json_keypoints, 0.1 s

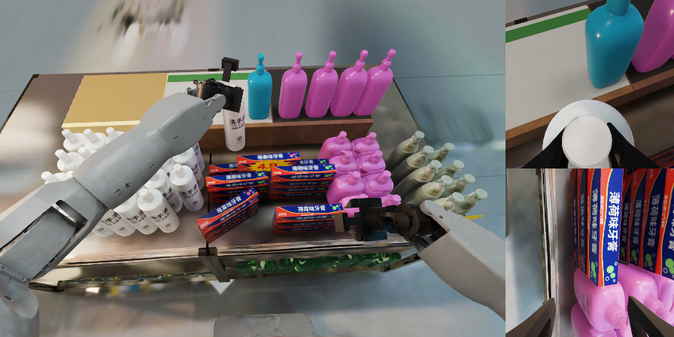R 395 -218 272, 33 26 -91, 93 5 36, 59. L 767 107 378, 72 -23 -66, -32 -95 -2, 30. Base. Head 0 58. Camera 161 61 937, 52 -2 -85, -2 -100 1
{"right": {"points": [355.4, -250.0, 380.7, 358.5, -220.4, 257.9, 432.3, -216.4, 286.3]}, "left": {"points": [681.0, 134.7, 456.6, 759.1, 83.7, 377.2, 774.9, 130.6, 378.0]}, "base": [0.0, 0.0, 0.000], "head": [0.000, 1.016]}

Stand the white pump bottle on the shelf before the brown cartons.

{"right": {"points": [355.4, -249.9, 380.8, 358.0, -220.4, 257.8, 432.7, -216.2, 286.5]}, "left": {"points": [680.9, 122.4, 417.5, 762.6, 82.4, 338.1, 771.5, 109.0, 338.7]}, "head": [0.000, 1.018]}
